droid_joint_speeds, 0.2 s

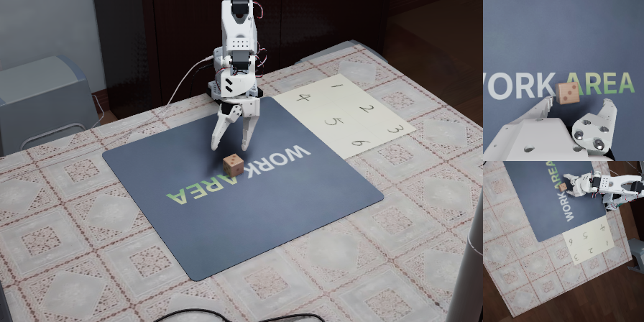R joints 31 -7 31 40 -56, 201 -133 55, 36 -24 -90, -5 -97 24, 58. Camera 1093 -691 855, -66 42 -62, 54 84 0

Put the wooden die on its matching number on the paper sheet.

[0.01, 0.40, 0.07, -0.52, -0.02, 0.50]
